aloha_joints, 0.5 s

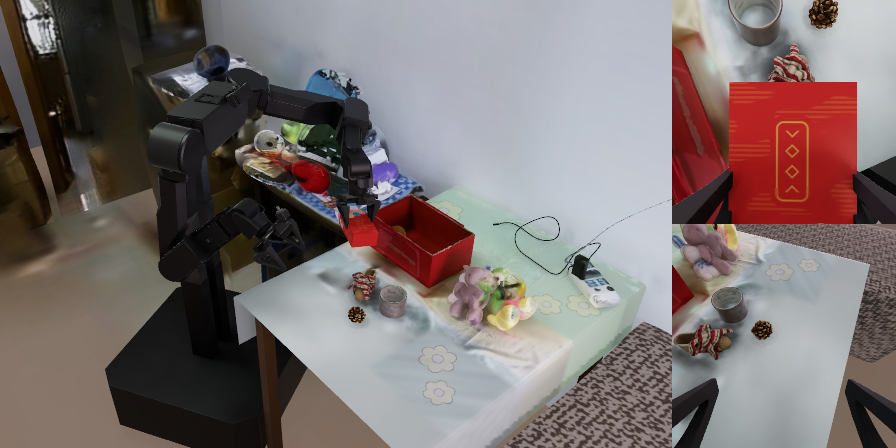R joints 4 3 -3 -137 0 -5 79, 342 -240 204, 81 -10 -58, -12 -99 0, 99. L joints 70 -27 -84 99 78 18 -64, 449 7 171, 16 -38 -91, -80 -59 11, 70. Camera 903 -1472 1230, -28 78 -56, 94 33 0
[1.217, -0.476, -1.462, 1.731, 1.365, 0.310, -1.123, 0.70, 0.063, 0.058, -0.045, -2.398, 0.002, -0.094, 1.383, 0.99]

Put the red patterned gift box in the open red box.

[1.223, -0.459, -1.357, 1.642, 1.408, 0.688, -1.134, 0.69, 0.063, 0.058, -0.046, -2.398, 0.002, -0.094, 1.383, 0.99]
